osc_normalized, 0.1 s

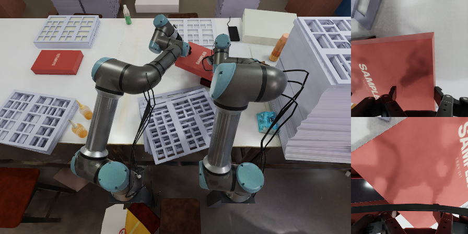R 754 -263 122, 46 -20 -87, 81 50 32, 71. L 843 -37 130, 20 -50 -84, 61 74 -29, 72. Camera -171 19 984, 51 1 -86, 1 -100 -1

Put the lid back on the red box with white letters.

[-0.015, -0.024, 0.000, 0.000, 0.000, 0.000, -0.63, -0.015, -0.024, -0.001, 0.000, 0.000, 0.000, -0.64]
